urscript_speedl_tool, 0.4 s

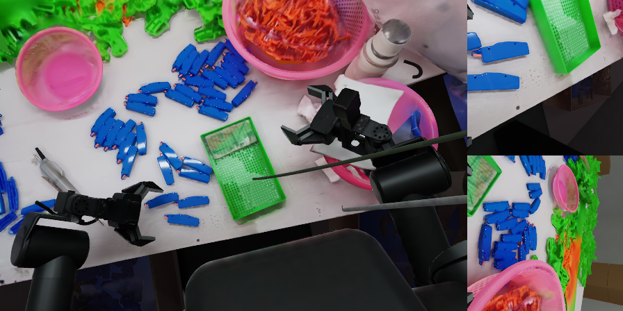R 132 726 257, -76 41 51, 56 1 83, 107. L -178 822 11, 70 71 -9, -12 0 -99, 107. Camera 886, 0 98 19, 100 0 0

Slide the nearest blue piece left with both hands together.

speedl(in_tool([-0.006, -0.280, 0.173, 0.38, 0.06, -0.20]), a=5) # right
rq_move(0) # right
speedl(in_tool([0.000, 0.000, 0.000, 0.00, 0.00, 0.00]), a=5) # left
rq_move(0) # left
